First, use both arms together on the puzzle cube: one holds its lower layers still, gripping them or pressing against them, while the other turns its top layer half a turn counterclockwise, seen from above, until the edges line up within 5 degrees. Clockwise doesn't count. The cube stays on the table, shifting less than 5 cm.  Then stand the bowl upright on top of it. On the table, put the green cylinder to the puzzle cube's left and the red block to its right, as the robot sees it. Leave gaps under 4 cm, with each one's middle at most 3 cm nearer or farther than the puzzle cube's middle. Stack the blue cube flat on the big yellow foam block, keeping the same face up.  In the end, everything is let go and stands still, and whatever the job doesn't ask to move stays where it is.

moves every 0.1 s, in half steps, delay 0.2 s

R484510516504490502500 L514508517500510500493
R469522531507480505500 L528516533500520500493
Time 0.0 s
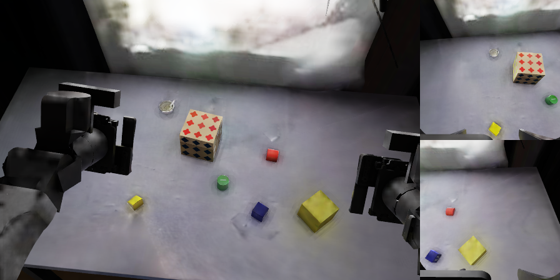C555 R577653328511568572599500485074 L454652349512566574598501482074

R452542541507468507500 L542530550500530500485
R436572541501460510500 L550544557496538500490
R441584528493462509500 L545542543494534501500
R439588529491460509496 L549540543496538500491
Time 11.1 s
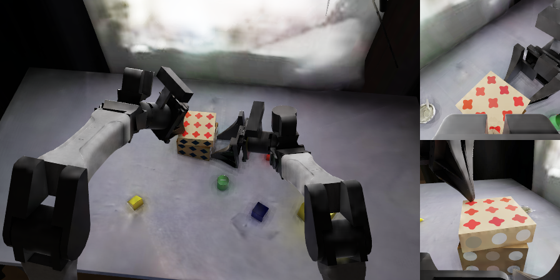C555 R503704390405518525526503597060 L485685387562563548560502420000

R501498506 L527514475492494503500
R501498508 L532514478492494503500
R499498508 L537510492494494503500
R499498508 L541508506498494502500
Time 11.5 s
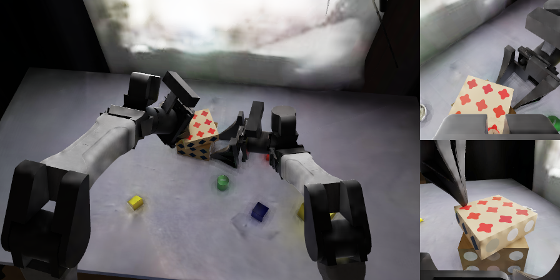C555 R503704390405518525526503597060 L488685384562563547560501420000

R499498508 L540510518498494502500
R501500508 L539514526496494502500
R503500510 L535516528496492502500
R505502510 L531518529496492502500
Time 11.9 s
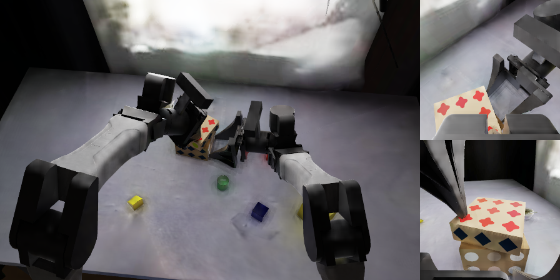C555 R502704390405518524525502597060 L496685383562563547559501419000

R507502509 L523518530494492503500
R507504507 L523520530494492503500
R507504507 L519520530494494505500
R505504508 L517522528494494505500
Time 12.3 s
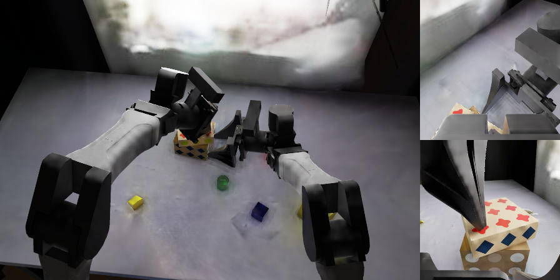C555 R501703390405517524525502597060 L501685388563562547559502419000

R505506508 L511522529492494503500
R505506508 L505522526492494503500
R505506506 L504522518492496503500
R505506506 L500522514492496503500
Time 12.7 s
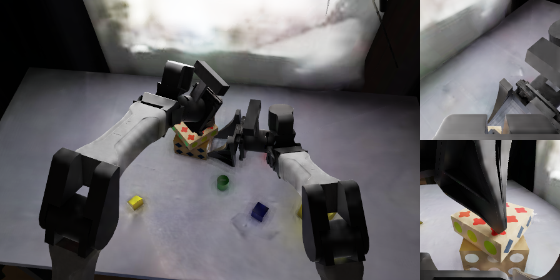C555 R501703390405517524525502597060 L503685393561562548560503420000

R502506504 L496522517494496501500
R502506504 L492522519494496501500
R502506504 L486520516492494501500
R502506504 L483518510492494501500
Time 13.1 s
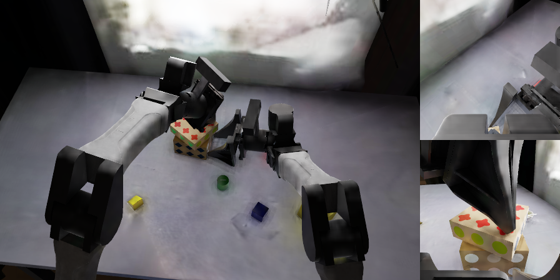C555 R501703390405517524525502597060 L504685395561563548560503420000

R502506504 L487518505492496501500
R500506504 L488518505492496501500
R502506504 L488518505494496501500
R502504502 L488518505494496501500
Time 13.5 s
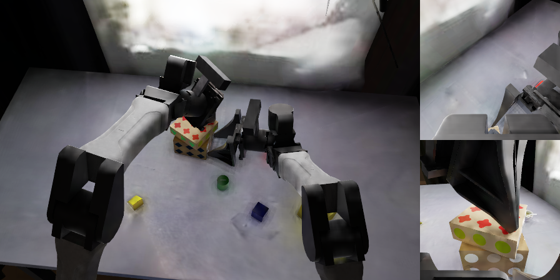C555 R501703390405517524525503597060 L504685396561563548560502420000

L488518505494496501500
L488518505494496501500
L488518505494496501500
L488518503496496502500
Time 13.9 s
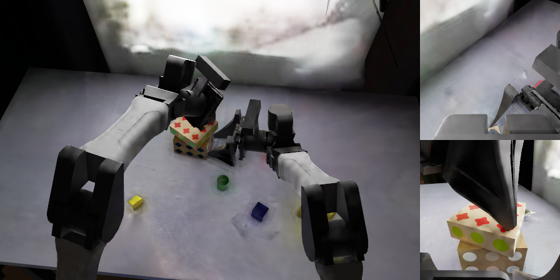C555 R501704391405518525526503596060 L504685396561563548560502420000

L490518501496496502500
L492516501496496502500
L492516499496496502500
R506500497 L492516501496496502500
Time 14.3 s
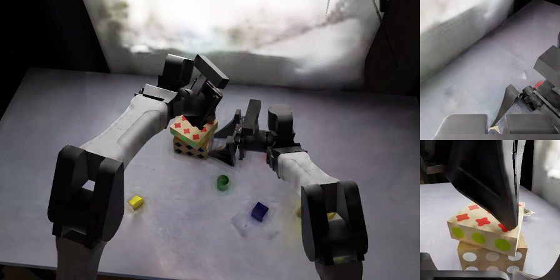C555 R501704391405518525526503596060 L504685397562563547560501420000

R512500497 L492516501496496502500
R512500497 L494488501502498500500
R510500495 L498460500508498497500
R508500495 L498434500512500497500
R508500495 L498406500517500494500
R508500495 L479386488521500494500
R508500495 L461368478523500493500
R505500493 L453356473525500491500
R504498496 L450378469521504494500
R504494498 L456412463516506496500
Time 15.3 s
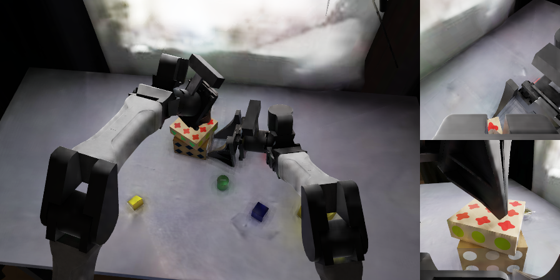C555 R501705391405518525526503596060 L499681394561563548562500421000

R504490500 L463444460508508497500
R502490500 L472458463506508497500
R502490500 L485446475512508497500
R504490502 L492434479516508496500
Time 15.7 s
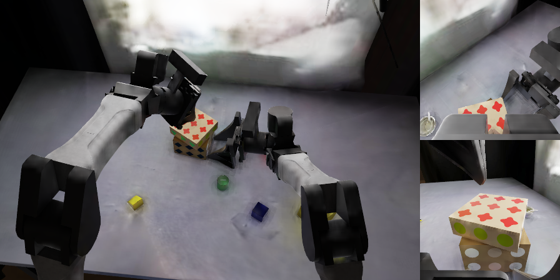C555 R501705390405518525526503597060 L491678390560564548563499422000

R502490502 L494426481516508496500
R502488504 L492428479516508496500
R502488504 L490432483515508494500
R502488504 L490436485515508494500
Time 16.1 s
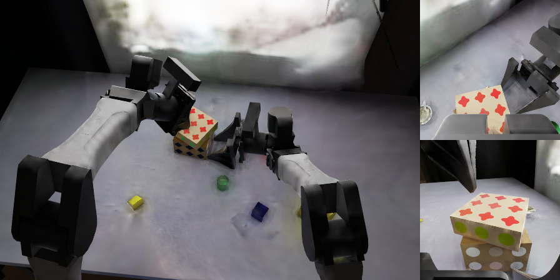C555 R501706390405518524525504597060 L488680387560566545562497422000

R502488504 L492436485514506497500
R500488502 L494434483514506497500
R500488502 L499432486516506496500
R498490502 L501428490520506496500
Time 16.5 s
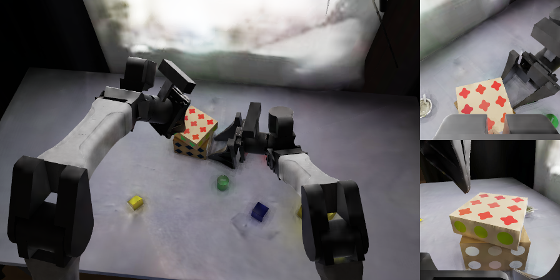C555 R502706390405518525526504597060 L485682385560568543562495422000

R498494500 L503428494519506494500
L503428494519506494500
L504428496519506494500
L504428498520506496500
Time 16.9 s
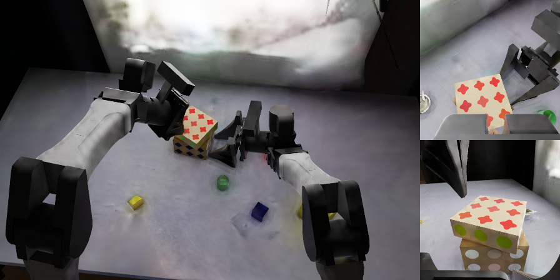C555 R502704390405518525526503597060 L485682384560569542562494422000

L506430499520506496500
L504446502516504496500
L504468500510502497500
L502494498
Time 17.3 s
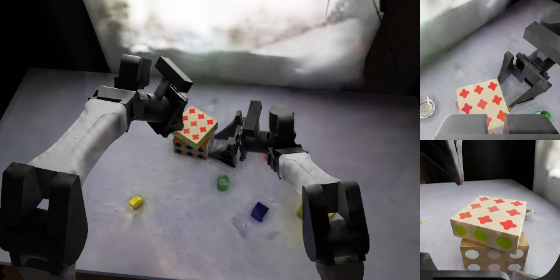C555 R502704390405518525526503597060 L485675384562565545560498420000

L500508498
L500510498
L500506500
L500506500
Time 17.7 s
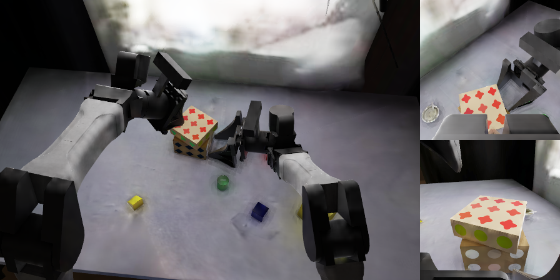C555 R502704390405518525526503597060 L485672384563563546559500420000

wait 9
R494500505 L488516523
R489500511 L477528547
R491500511 L474538557
R495500513 L474538555
R497504510 L488530538
R497506510 L499522528506504499500
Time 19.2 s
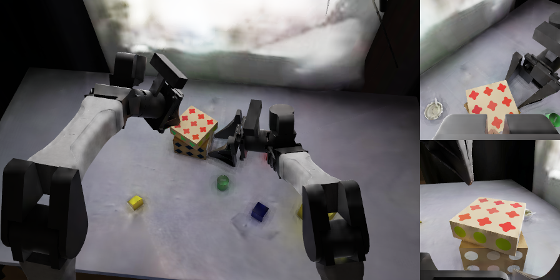C555 R502703390405517525526502597060 L482678388561564546561498421000

R497506510 L504518518506504499500
R499510508 L503524512
R498522502 L500538502496502500500
R500528498494500499500 L497550492490502501500
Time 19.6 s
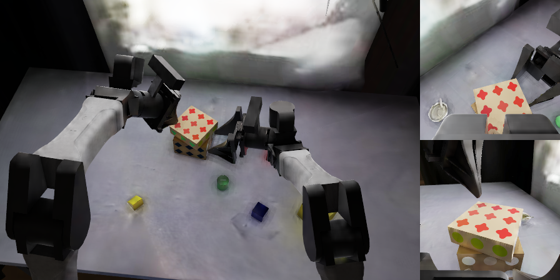C555 R502701392405517525526500597060 L481681392562563548561501421000

R500528496494498501500 L497552492488502503500
R500524496 L497544494490502503500
R500512496 L495538494492500503500
L495540494490500503500
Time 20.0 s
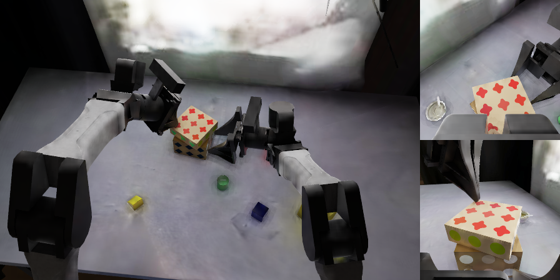C555 R502703392405517525526502597060 L480685392561564547561500420000

R498488500 L493546493488500503500
R498490500 L493550491488500503500
R498490500 L493550491488500503500
R498492500 L493550489486500503500
R500492500 L493550489486500503500
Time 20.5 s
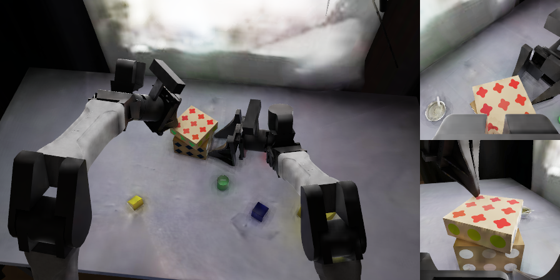C555 R502705392405518525526504596060 L480685392561564547561500420000

R500494500 L493550491488500503500
R500496500 L493550491488500503500
L493550491486500503500
L493550491488498505500
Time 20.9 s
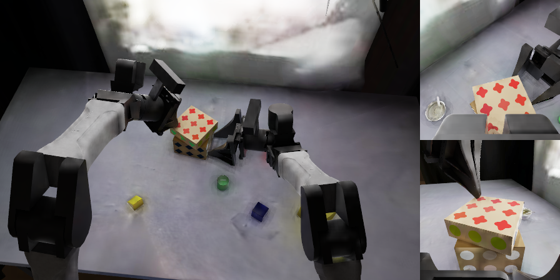C555 R502704392405517524525503597060 L480685392562564547560500420000

L493548491488498505500
L493548491488498505500
L493548491488498505500
L493548491488498505500
R498498500 L499538486490498505500
R496498500 L500532482493498507500
R494498501 L504526479493498507500
R494498503 L500524478493498507500
